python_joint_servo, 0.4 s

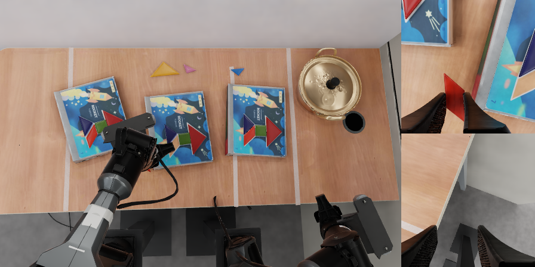R joints -71 62 -34 0 47 -1, 80 -354 103, 13 -33 -93, -93 -37 0, 43. L joints -20 85 -47 4 59 -43, 223 95 54, -2 5 -100, 38 -92 -6, 20. Camera 146 5 853, 19 -7 -98, 1 -100 7
right.servo_j([-1.232, 1.081, -0.585, -0.008, 0.812, -0.015])
right.gripper.move(0.043)
left.servo_j([-0.346, 1.483, -0.827, 0.064, 1.031, -0.751])
left.gripper.move(0.020)

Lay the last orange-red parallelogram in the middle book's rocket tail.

left.servo_j([-0.535, 1.638, -1.029, 0.126, 1.076, -0.237])
left.gripper.move(0.012)
